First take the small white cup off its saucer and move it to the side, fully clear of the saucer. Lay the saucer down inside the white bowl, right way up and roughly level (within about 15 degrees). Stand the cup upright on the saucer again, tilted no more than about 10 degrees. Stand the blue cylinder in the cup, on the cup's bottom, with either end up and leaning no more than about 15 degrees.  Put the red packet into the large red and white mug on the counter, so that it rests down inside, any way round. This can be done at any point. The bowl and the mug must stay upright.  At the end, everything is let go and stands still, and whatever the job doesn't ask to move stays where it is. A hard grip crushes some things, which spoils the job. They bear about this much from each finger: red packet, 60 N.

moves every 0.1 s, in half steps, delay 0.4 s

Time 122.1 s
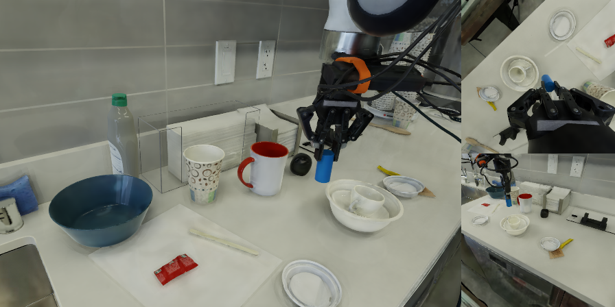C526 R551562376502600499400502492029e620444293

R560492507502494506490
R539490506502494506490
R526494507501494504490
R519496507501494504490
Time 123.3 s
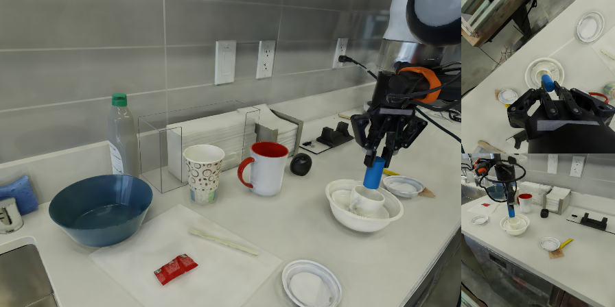C526 R575564376502600499400502492029e627444284

R499490514503494503490
R496490514503494503490
R496488514503494503490
R496488514503494503490
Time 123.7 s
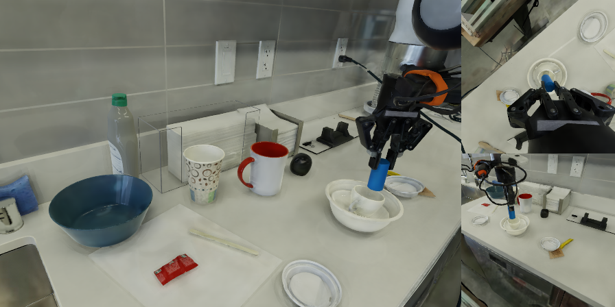C526 R577565375502600499400502492029e628444283

R495490512
R494492508
R491494505
R491496502
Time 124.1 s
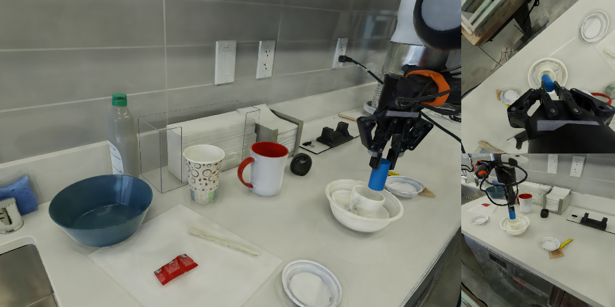C526 R578565376501600500400501491029e628444283

R494498502
hold
hold
hold
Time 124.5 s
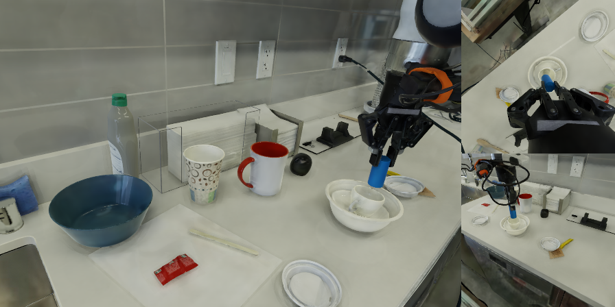C526 R578564377500600500401500490029e628444282

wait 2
R500512500495500509490
R503520500491500518490
R505538503491500521490
R507552505493500519490
R504562502496500514490
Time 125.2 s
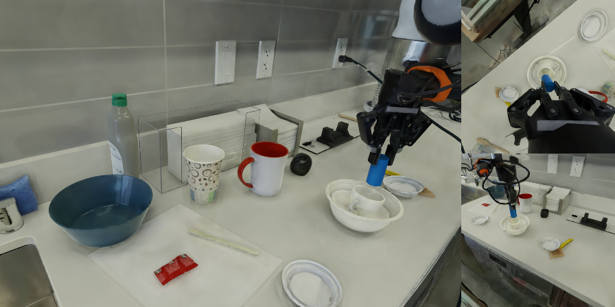C526 R577563377500600501401500490029e628444283

R500564497498500507490
R496556495
R495542494
R495532494
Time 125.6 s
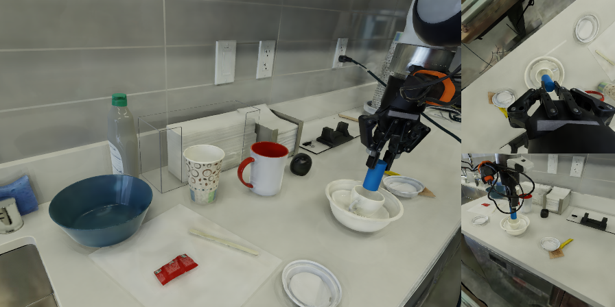C526 R577567378490599495401490490029e627444286

R495526494
R496526493
R496524493
R495526491
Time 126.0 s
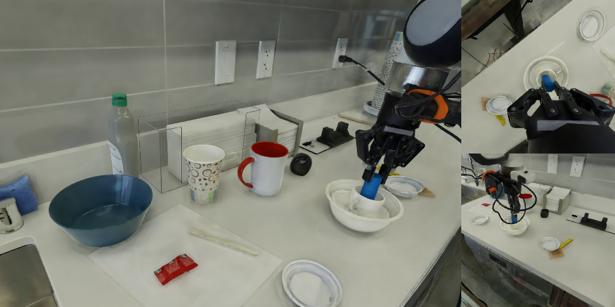C526 R577574378489599494401488491029e625444291

R495526491
R496522493
R498516491
R499510493
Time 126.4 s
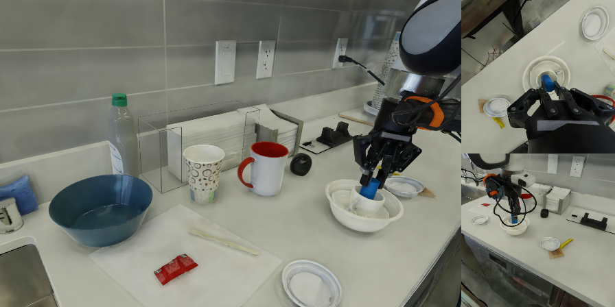C526 R577577378488599494401488491029e624444293

R499508493504500502514
R499506493504500502513
R499506493504500502513
R501504492503500500506
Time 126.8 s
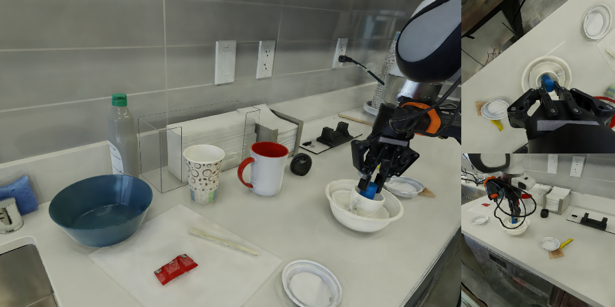C526 R576579378488599494401488491029e624444295

R502502493
R502498496
R502496499
R502496499
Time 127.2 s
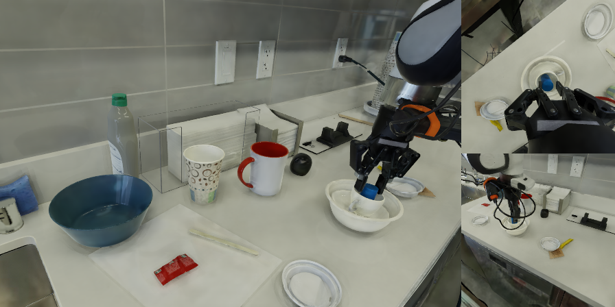C526 R576580377488599495401488490042e624444295

R502496499
hold
hold
hold
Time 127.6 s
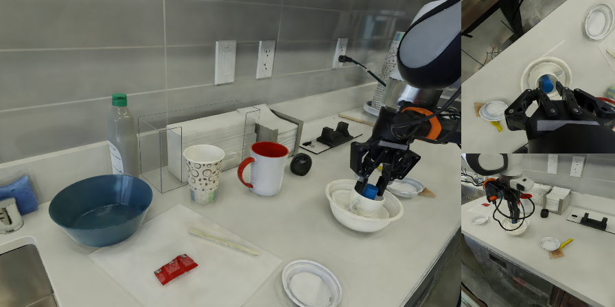C526 R576581377488599495401487490042e624444295

hold
hold
hold
R506478500494506500500
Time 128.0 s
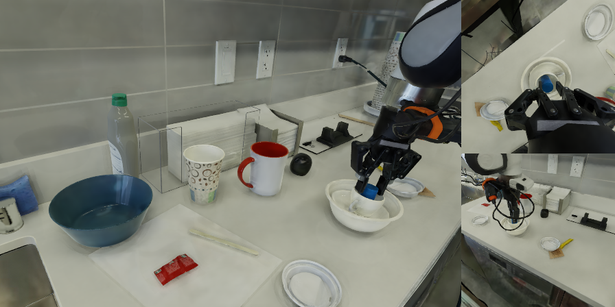C526 R576580377488599496401487490042e624444294

R510454502488512502500
R486440493480522504513
R460430487475530505513
R429448478474530506511
R412470472474530506500
R399488467475528505500
R423498476481520503500
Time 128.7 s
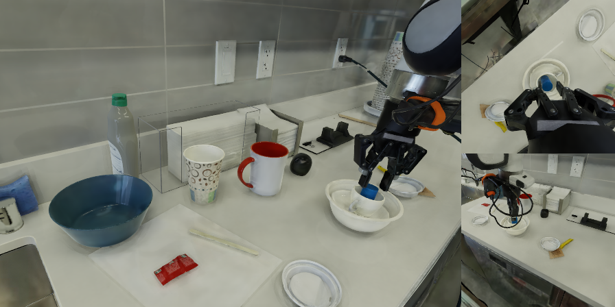C526 R576575376487599491401486497048e626444292

R421504478480518501500
R417504479477520504500
R403504475474524503500
R421504483480518504500
